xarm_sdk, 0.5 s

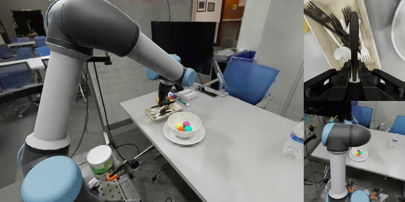R 554 337 104, -12 25 -96, -32 -92 -20, 12. Camera 94 -324 575, 45 75 -49, 84 -54 -5
arm.set_servo_cartesian([553.8, 337.0, 103.7, -168.4, 11.2, -17.1])
arm.set_gripper_position(117)

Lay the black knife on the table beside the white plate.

arm.set_servo_cartesian([582.9, 283.5, 134.6, -180.2, 4.1, -0.1])
arm.set_gripper_position(0)
